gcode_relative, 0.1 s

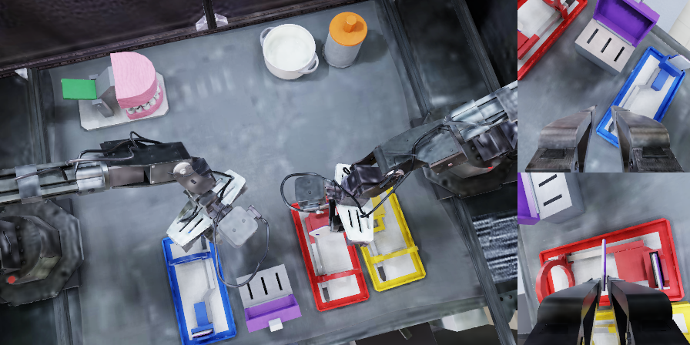R -101 -136 89, -27 34 -90, 92 -19 -35, 3. L -71 71 120, -46 -15 -87, -57 81 16, 15. Camera -159 20 887, 24 -5 -97, -23 -97 -1

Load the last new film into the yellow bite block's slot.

T1 G91 G1 X2.0 Y-11.2 Z0.9 A-3.3 B-1.0 C2.3 S0.0
T2 G91 G1 X-9.9 Y-6.0 Z1.4 A0.3 B-2.8 C-2.9 S16.0
